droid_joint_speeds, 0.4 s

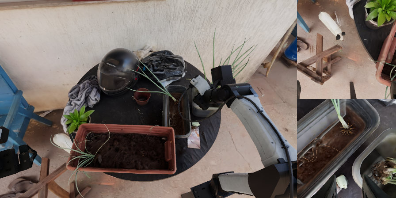R joints -10 82 79 -55 -10 -33, 356 -343 227, 54 7 -84, 39 -91 17, 30. L joints 13 77 98 -84 6 11, 274 356 310, 47 1 -88, 1 -100 -1, 98. Camera 37 -3 800, 55 -17 -82, -30 -95 0

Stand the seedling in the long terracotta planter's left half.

[0.03, 0.25, -0.12, 0.39, -0.11, -0.43, 0.69, 0.00, 0.00, 0.00, 0.00, 0.00, 0.00, 0.00]
